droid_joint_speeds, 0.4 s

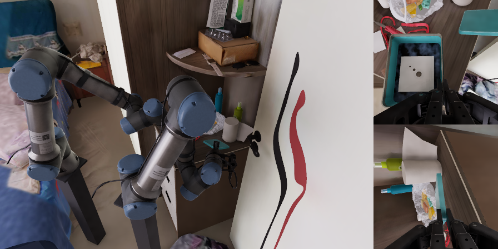R joints -139 -119 -148 44 142 52, 328 -483 108, 88 18 -43, -42 -8 -90, 9. L joints -146 -104 -116 -27 105 -32, 286 -300 135, 43 -16 -89, -36 -93 0, 3. Camera -525 -695 957, 72 31 -62, 40 -92 0

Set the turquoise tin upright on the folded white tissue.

[-0.06, 0.90, -0.03, -0.74, 0.27, 0.06, 1.00, 0.37, 0.46, -0.18, -0.14, -0.63, 1.24, 1.00]
